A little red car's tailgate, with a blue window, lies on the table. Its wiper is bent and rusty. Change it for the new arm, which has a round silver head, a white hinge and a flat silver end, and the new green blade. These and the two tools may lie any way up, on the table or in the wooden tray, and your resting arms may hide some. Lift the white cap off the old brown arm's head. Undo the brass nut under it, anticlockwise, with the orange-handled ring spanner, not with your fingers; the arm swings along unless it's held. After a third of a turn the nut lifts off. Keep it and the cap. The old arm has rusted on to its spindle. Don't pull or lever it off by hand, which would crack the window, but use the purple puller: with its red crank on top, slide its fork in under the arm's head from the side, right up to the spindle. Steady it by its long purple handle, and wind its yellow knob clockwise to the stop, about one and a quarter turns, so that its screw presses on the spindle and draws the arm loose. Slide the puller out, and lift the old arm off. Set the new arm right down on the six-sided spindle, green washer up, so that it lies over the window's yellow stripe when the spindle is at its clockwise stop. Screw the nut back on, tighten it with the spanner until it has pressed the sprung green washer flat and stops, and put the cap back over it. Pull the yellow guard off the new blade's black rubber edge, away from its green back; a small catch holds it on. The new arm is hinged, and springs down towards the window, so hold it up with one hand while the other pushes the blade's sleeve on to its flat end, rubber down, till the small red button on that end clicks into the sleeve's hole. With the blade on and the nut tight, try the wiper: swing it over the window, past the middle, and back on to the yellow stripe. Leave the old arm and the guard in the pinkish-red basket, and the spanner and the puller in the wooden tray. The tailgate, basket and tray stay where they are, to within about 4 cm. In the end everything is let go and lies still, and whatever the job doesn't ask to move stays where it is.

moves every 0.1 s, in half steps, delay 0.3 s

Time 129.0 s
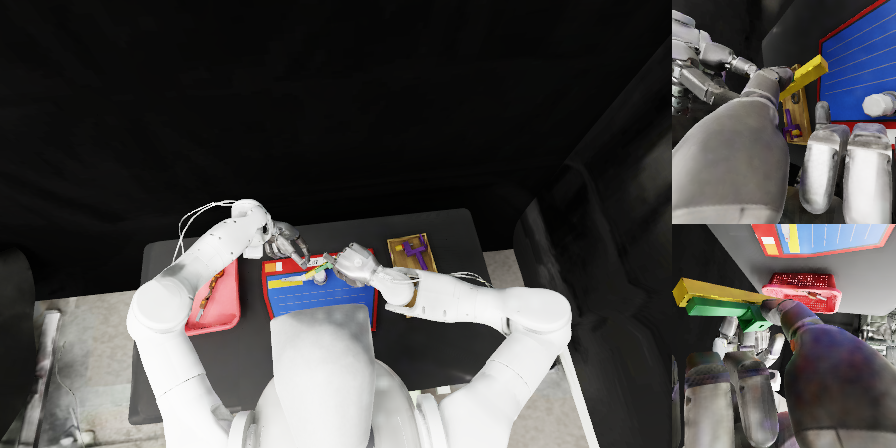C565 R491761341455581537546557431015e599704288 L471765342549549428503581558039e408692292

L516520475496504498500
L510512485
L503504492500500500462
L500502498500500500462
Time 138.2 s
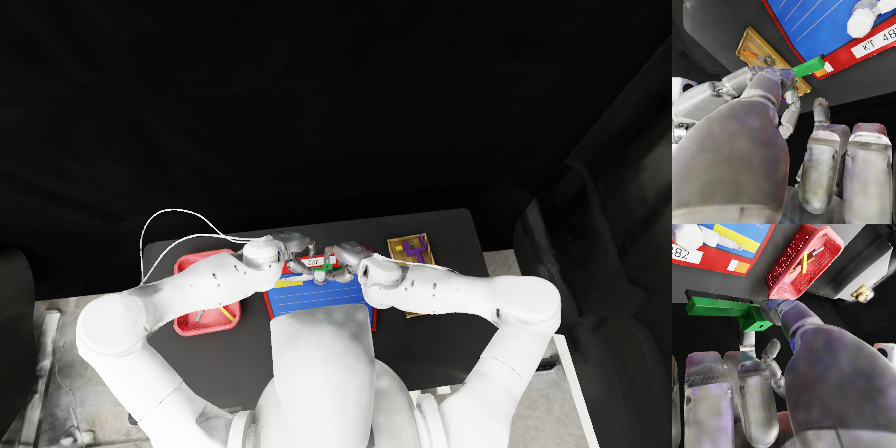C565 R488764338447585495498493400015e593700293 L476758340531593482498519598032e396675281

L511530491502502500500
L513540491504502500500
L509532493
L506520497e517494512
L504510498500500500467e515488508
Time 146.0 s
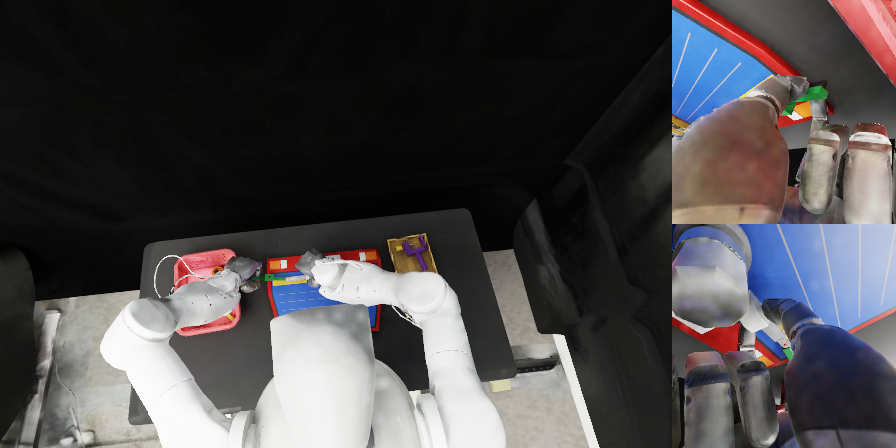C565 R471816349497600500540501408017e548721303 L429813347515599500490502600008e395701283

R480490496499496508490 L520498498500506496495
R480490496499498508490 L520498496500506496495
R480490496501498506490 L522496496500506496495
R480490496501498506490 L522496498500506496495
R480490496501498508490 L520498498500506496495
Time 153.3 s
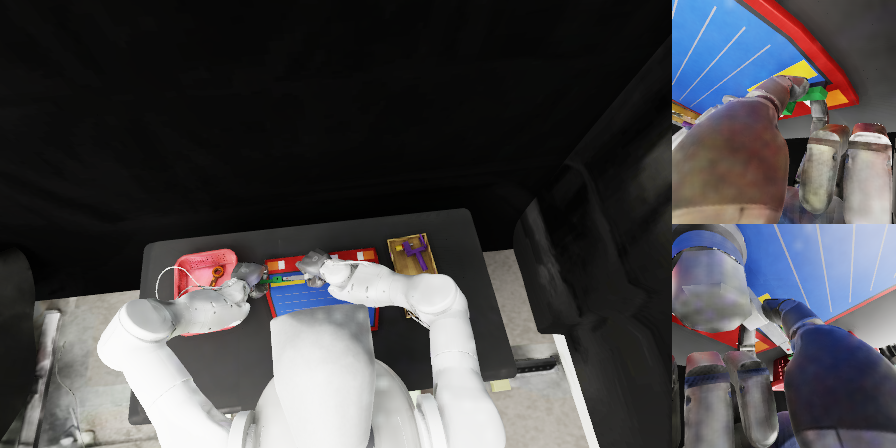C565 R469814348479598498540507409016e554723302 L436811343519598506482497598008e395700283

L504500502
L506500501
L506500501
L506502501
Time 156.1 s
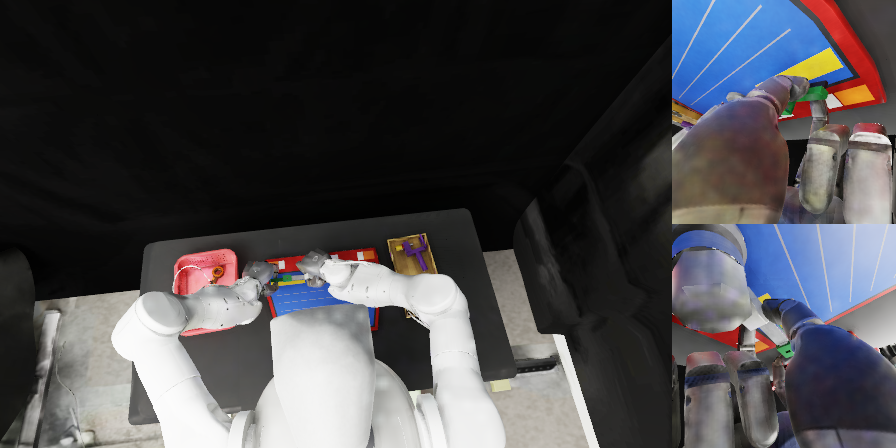C565 R469814348479598498540507409016e554723302 L444812345519598506481497598008e400701287

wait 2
L500498500
L496498500
L494498497
L494496499
L494498499
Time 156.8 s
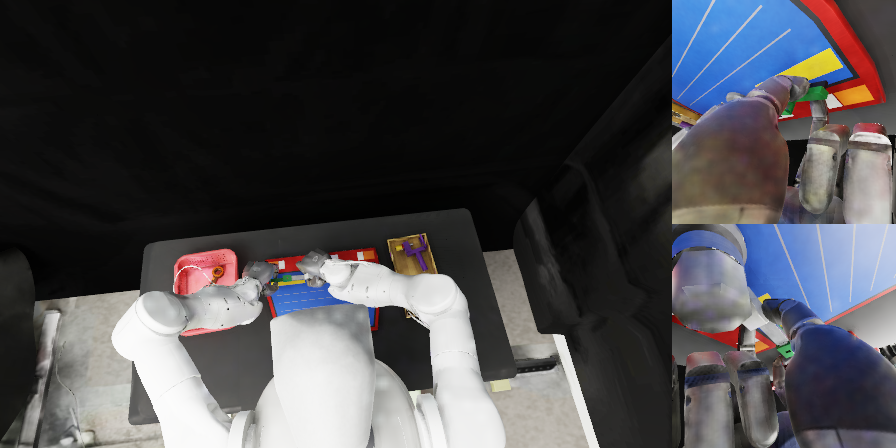C565 R469814348479598498540507409016e554723302 L444812345518598506481497598008e400701287

L496498500
L496500502
L496500502
hold
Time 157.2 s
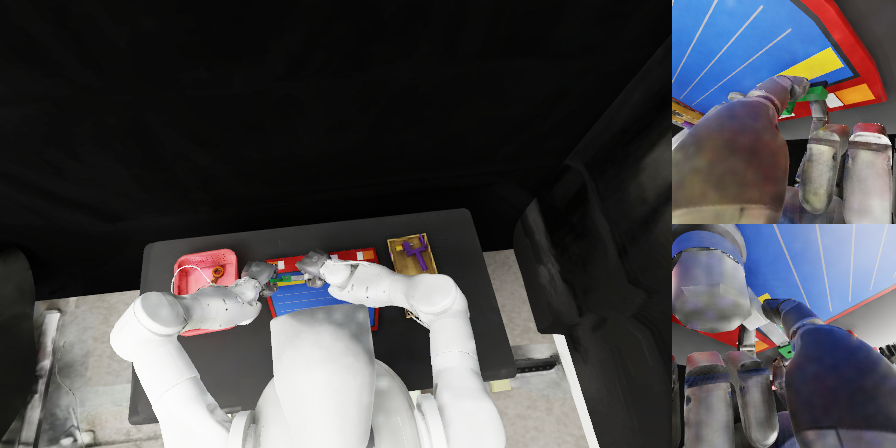C565 R469814348479598498541507409016e554723302 L444812344519598506482497598008e400700287

hold
hold
L498500502500500500532
L498500502500500500532
L498500500500500498520
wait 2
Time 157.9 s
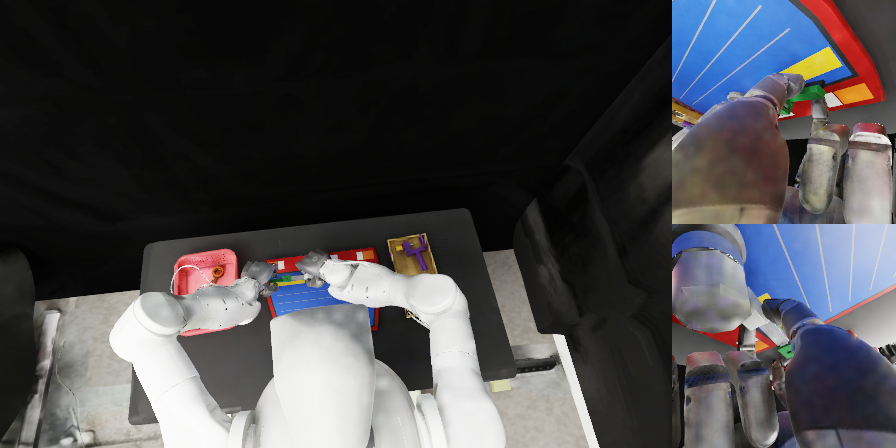C565 R469814348479598498541507409016e554723302 L443811344518598506482497598024e399700287

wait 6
R500500500500500498490 L500490500
R500500500501500494490 L498480498
R500502502501500490490 L484458496
R500502502501500486490 L470442495
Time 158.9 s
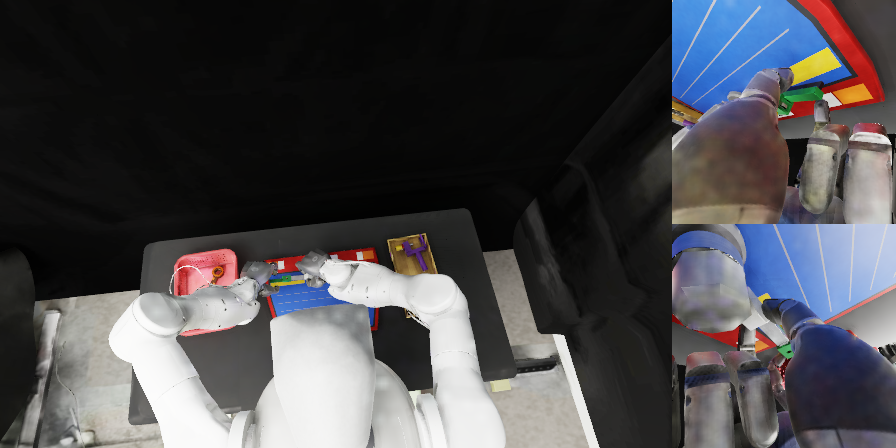C565 R469814348479598498541507409016e553723302 L443811344519598506482497598035e399700286

R498502500504500484490 L450438497
R498504500504500482490 L438442496
R500504502504500482490 L452458497
R500502500504500484490 L468474499
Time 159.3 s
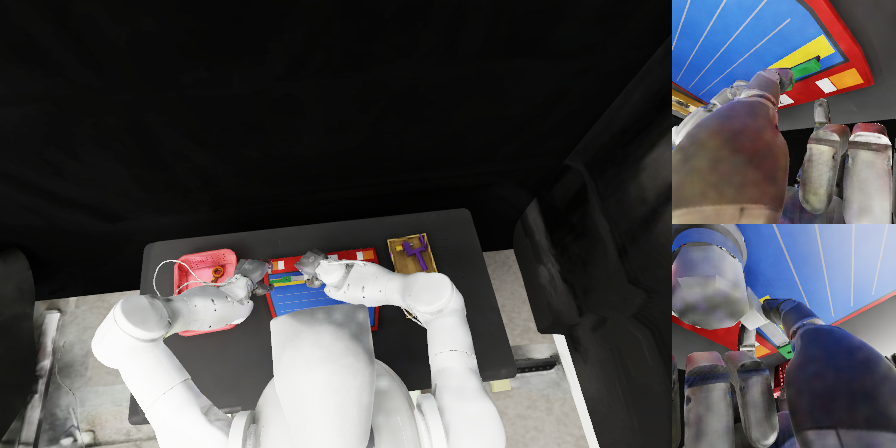C565 R469814348487599499541505409016e551722303 L439802343519598506482497598035e394693282

R500502500501500488490 L484488498
R500502502501500492490 L496496500
R500500502500500496522
R500500500500500500522
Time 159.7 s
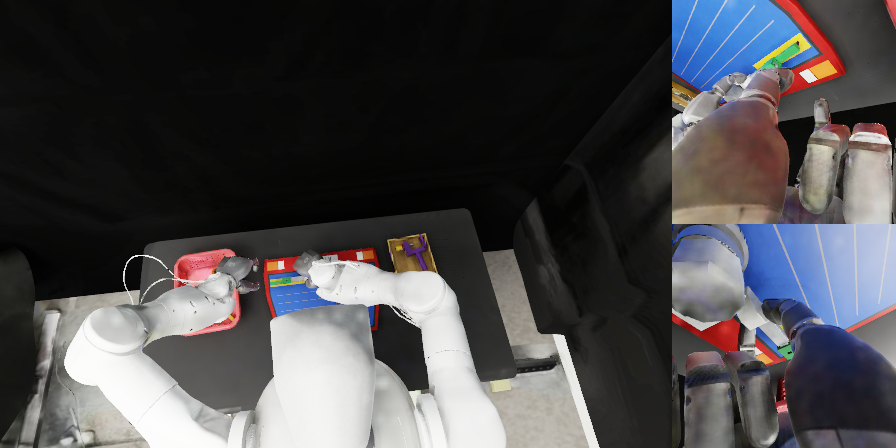C565 R469815348499600501541502409016e547720303 L430794342519598507482497598035e388687276

R500500500500500500517e504508496
R506506499
R508506499
R504502498
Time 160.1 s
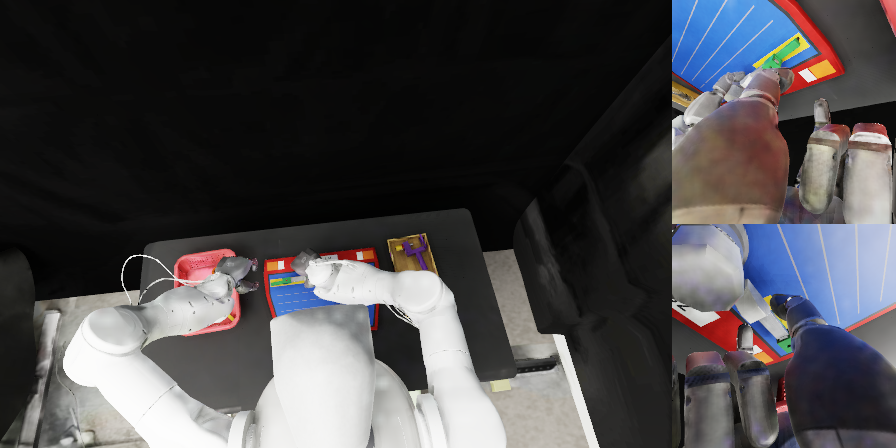C565 R467814348500600502542502409032e546720303 L430794342519598507481497598035e388687276

hold
hold
hold
hold
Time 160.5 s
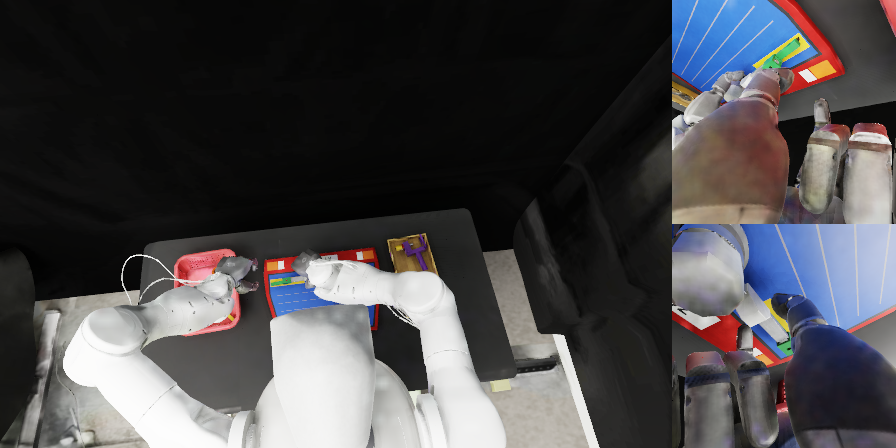C565 R468814348501600501542501409034e546721303 L430794342519598507482497598035e388687276

hold
R492500499 L484490496
R484498498 L471480493
R465496493500502502500 L441458486
R451494491499504506500 L418442480
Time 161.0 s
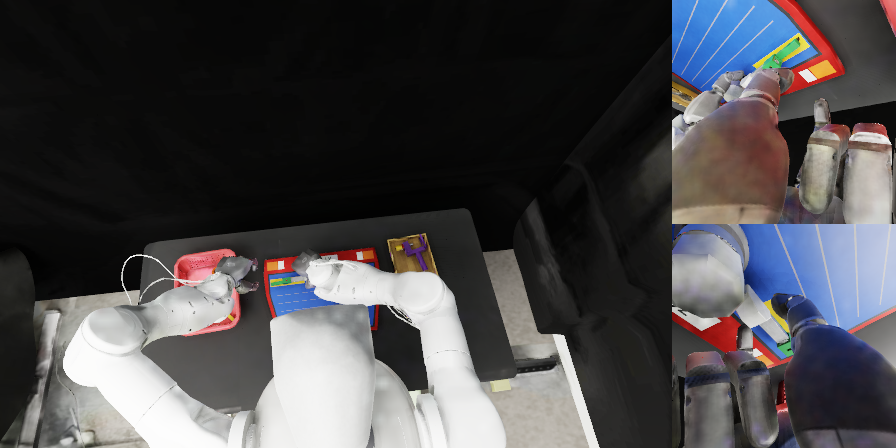C565 R468814348501600501541501409034e546721303 L430794342519598507482497598035e388687276

R445500485495508514500 L435452486
R448504481492512519500 L459468492
R472506461493494513500 L480484496
R495504445495476506500 L496496502
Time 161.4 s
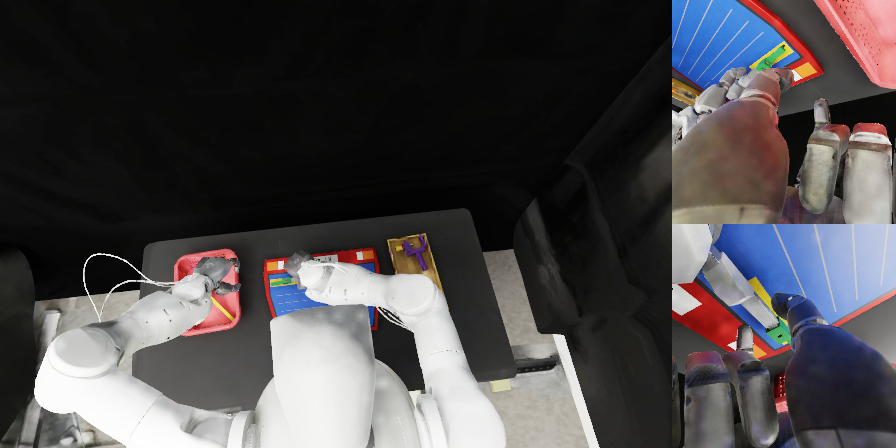C565 R462814347499600501540502408034e542722302 L418786339519598506482498598035e381681265

R524502440500460500500e550494507
R541500434502448496500e557484512
R558500441505444494500
R563498450504442496500
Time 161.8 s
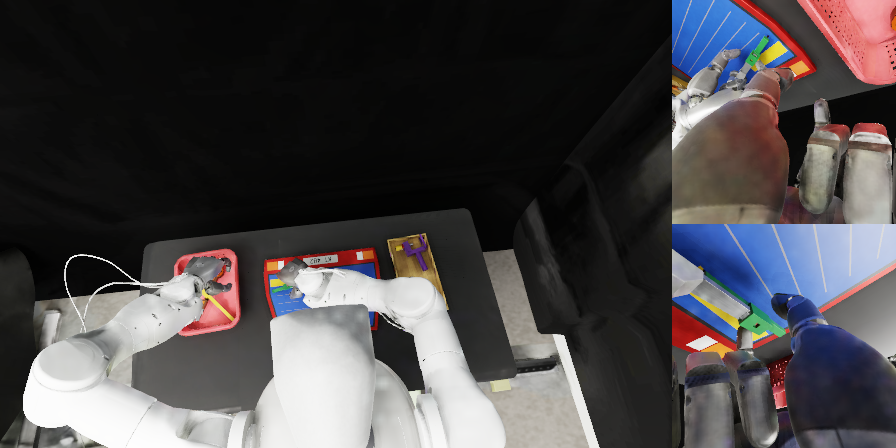C565 R456815337490599496548501412034e543724301 L412782338519598507482497598035e379680260

R572498463504442496500
R577498471504442496500
R582498486506444497500
R583500496506442499500
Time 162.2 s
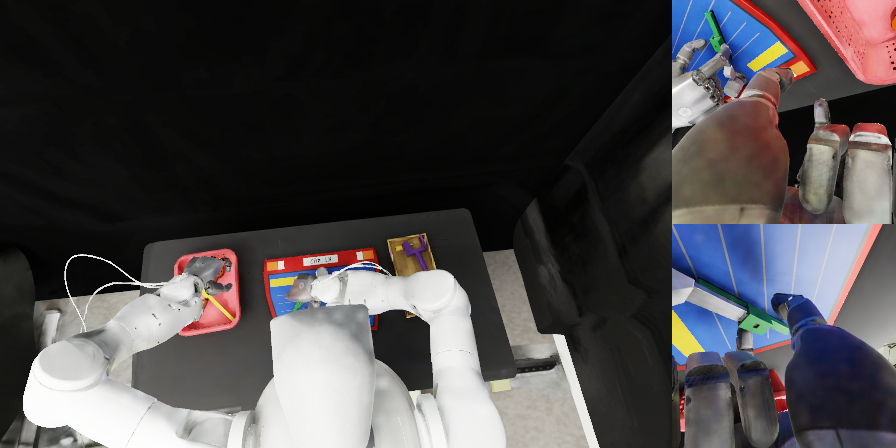C565 R466815326494600495577501437034e553719304 L412782338519598507482497598035e379680260

R580500508506444499500
R575498515506446499500
R555498515504462498500
R533500513502478500500e487482507
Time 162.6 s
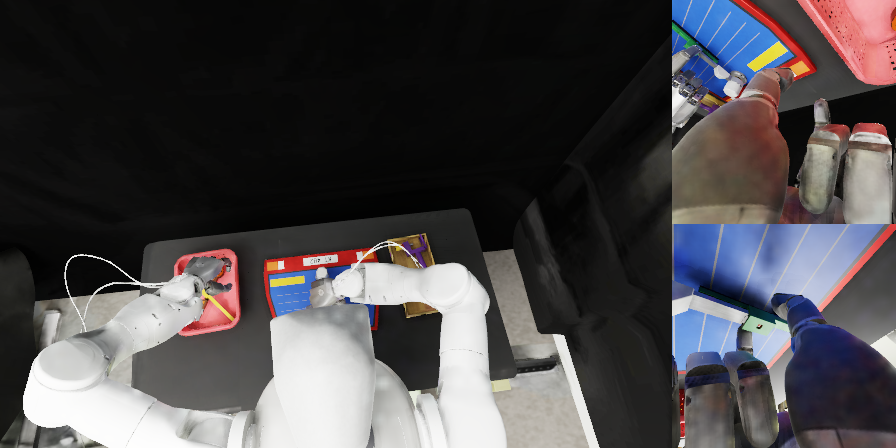C565 R483815321498600498597502477034e561712305 L412782338519598506482497598035e379680260

R516500506502488500500e485484507
R502498502
hold
hold
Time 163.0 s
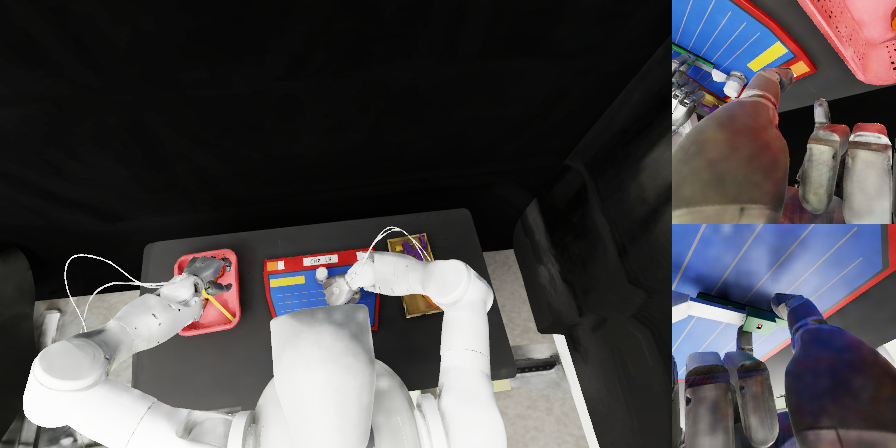C565 R495815324499600500600501506034e561709306 L412782338519598506482497598035e379680260

hold
R488500497498506500500
R477500492498512500500
R451500485496526502500
R429502483494540501500
R421502490494550501500e468510501
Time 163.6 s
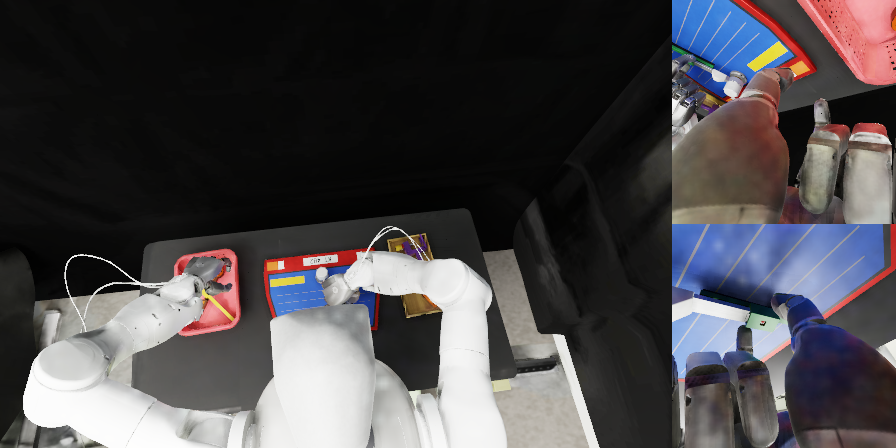C565 R494814324499600500600501505034e560708306 L412782338519598506482497598035e379680260

R416500500494556501500e466514501
R418500516494556501500
R419502524494558503500
R428500539496558504500
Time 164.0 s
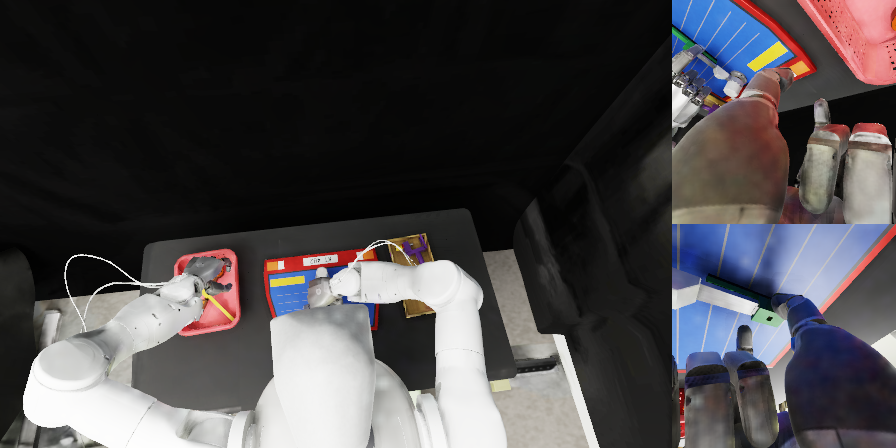C565 R481815322498600497597501477034e556710306 L412782338519598506482497598035e379680260

R433500548496558504500
R444502557495558506500
R454502562495556506500
R469502555496546504500
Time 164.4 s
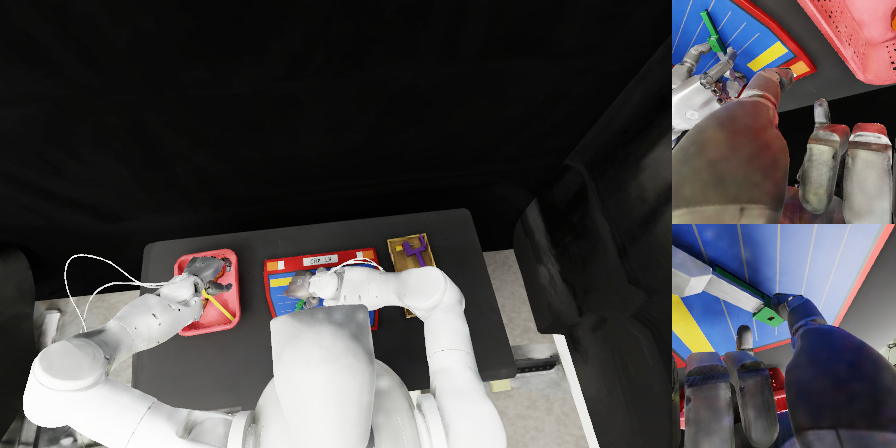C565 R464815328494600495578501437034e549716305 L412782338519598506482497598035e379680260

R480502544498538504500
R488502537500530504500e481526484
R491500529500522502500e485522485
R496502518498516502500
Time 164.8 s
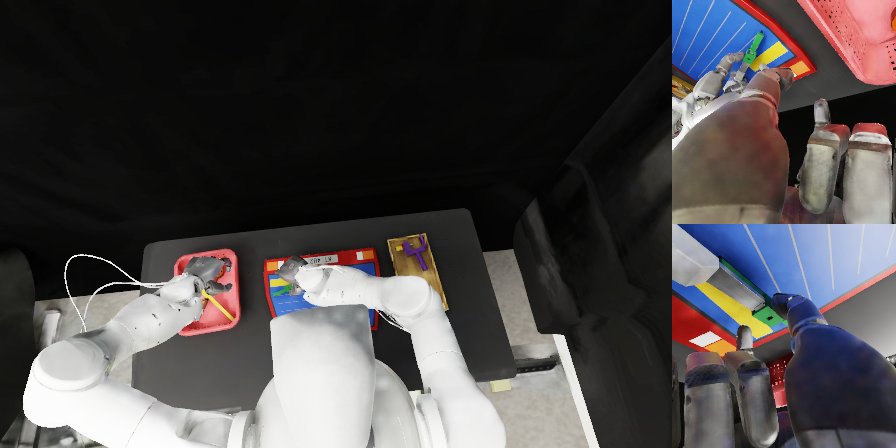C565 R454815343488599496543501410034e539724301 L412782338519598506482497598035e379680260

R497500512498510502500
R499500506
hold
hold
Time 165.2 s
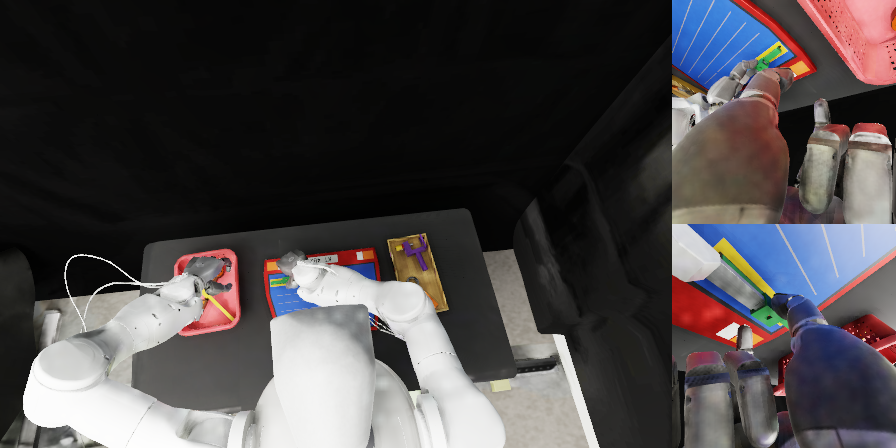C565 R453815348486599497529501404034e536727299 L412782338519598506482497598035e379680260

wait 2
R500494496
R501488494
R505468494
R507448495
